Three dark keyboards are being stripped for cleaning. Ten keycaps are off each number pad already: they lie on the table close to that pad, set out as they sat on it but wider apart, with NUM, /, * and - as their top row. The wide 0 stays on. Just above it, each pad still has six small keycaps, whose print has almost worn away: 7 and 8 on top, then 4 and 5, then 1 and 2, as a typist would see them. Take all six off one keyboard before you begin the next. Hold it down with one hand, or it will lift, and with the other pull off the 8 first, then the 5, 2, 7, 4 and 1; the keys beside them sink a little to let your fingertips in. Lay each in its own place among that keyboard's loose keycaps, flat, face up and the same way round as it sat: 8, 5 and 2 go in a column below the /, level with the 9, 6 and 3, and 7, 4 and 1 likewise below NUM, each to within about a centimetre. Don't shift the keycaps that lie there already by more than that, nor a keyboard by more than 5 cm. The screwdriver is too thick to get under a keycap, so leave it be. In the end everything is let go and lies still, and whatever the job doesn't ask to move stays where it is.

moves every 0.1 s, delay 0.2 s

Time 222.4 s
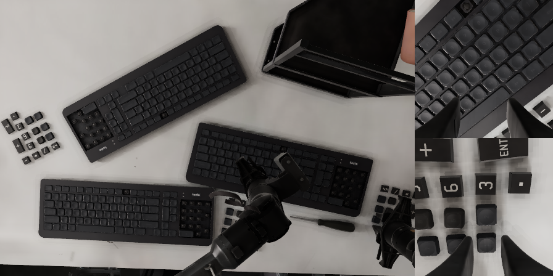C596 R606717176499600499479499402025 L530705201507600506558501419050

R499466499500501501507 L475499482501500499528
R499466498500501501534 L487501491501500499512
R498468497500501501531 L495503497
R498476497500501500539 L499504500
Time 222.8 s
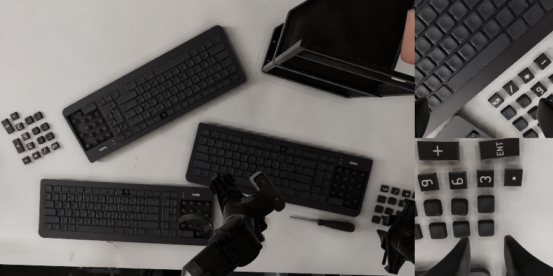C596 R606710176499600500479500402031 L519701194508599507558501419097

R498481497500500500525 L500504500
R499487498500500500526 L500504500
R499490498500501500516 L499504500
R499494499500501500507 L499504500
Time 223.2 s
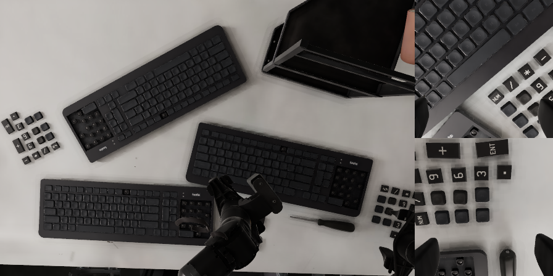C596 R606702175498600500479499402088 L518701193508599507558501419099

R500495500 L500502500
R500496501
R500496501
R500497500
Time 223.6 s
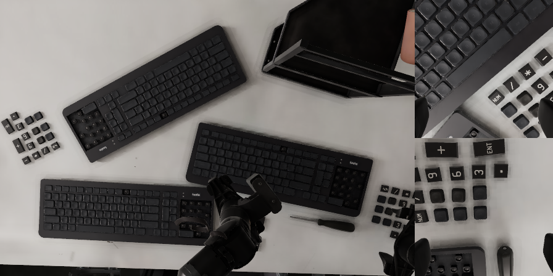C596 R606701175498600499478499402099 L518702193509599507558501419099

R500497500
R500497501
R500498500
hold
hold
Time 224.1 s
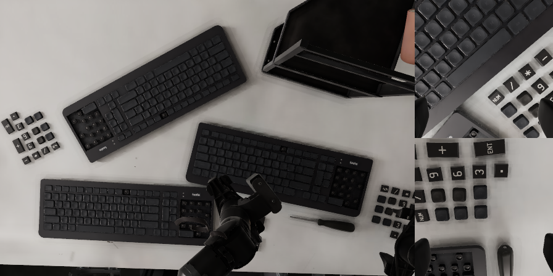C596 R606700175498600500478499402099 L518702193509599507559501419099

hold
hold
hold
hold
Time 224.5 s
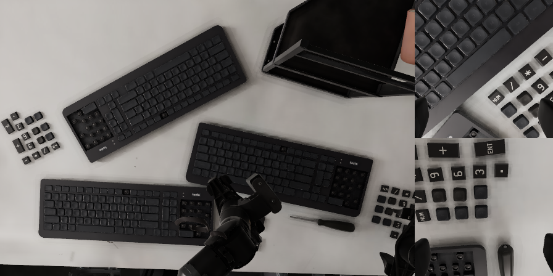C596 R606700175498600500478500402099 L518702193509599507559501419099

hold
hold
hold
hold
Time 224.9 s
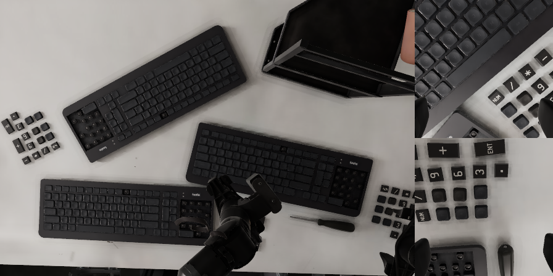C596 R606700175498600500478500402099 L518702193509599507559501419099

hold
hold
hold
hold
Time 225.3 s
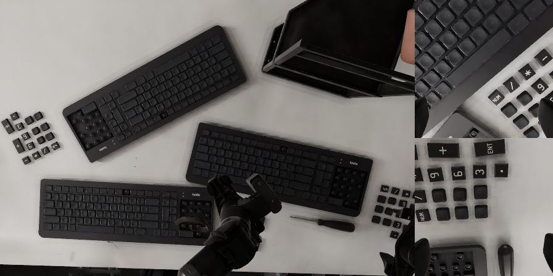C596 R606700175498600500478500402099 L518702193509599507559501419099

done
